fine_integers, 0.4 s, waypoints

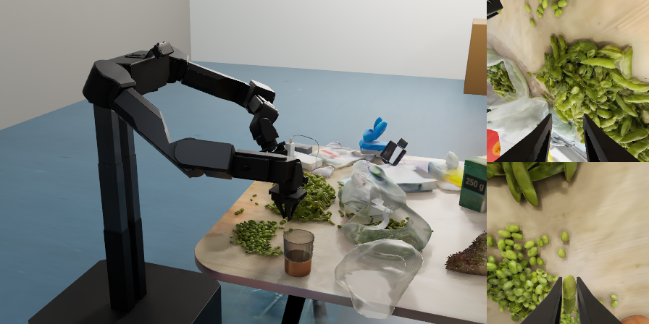R 579 -149 66, 0 6 -100, 96 -28 -2, 15. L 502 44 135, 50 -18 -85, -65 57 -50, 33. Camera 975 -1676 818, -31 89 -34, 94 33 0
57868,-14873,6563,-24729,-18536,-634,1479,50207,4357,13501,-11761,24224,-5509,3268

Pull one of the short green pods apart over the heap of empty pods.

54853,-16824,8012,-26178,-12071,201,1305,43185,-7520,13075,-9200,23110,-7988,3383
